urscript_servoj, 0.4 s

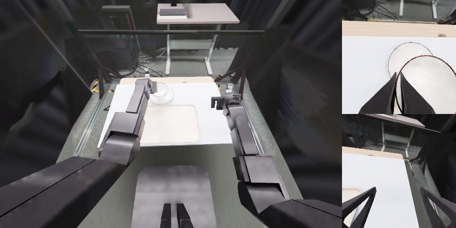R joints -7 9 0 -87 1 1 33, 617 -273 137, 87 -9 -49, -1 -98 17, 99. L joints 31 2 -7 59 6 8 -55, 708 149 101, 56 -5 -82, 1 -100 6, 8. Torso joints 60. Base. Camera 219 27 630, 50 -1 -87, 0 -100 1
servoj([-0.1138, 0.1571, 0.0013, -1.5187, 0.0190, 0.0115, 0.5803]) # right
rq_move(2) # right
servoj([0.5324, 0.0293, -0.1280, 1.0345, 0.1034, 0.1332, -0.9583]) # left
rq_move(233) # left
set_torso([0.060])
set_base([0.000, 0.000, 0.0000])

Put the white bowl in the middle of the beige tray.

servoj([0.3196, 0.0384, -0.2216, 1.3327, 0.0830, 0.2314, -1.0541]) # left
rq_move(255) # left
